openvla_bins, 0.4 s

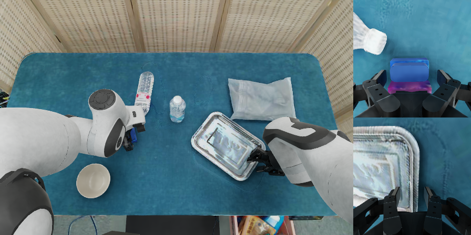R 295 176 829, -38 34 86, 74 67 6, 42. L -191 72 881, 1 37 93, 26 90 -36, 85. Camera 867, 0 -36 -93

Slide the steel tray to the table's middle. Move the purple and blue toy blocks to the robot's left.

128 128 128 128 128 128 6 128 128 128 128 127 127 135
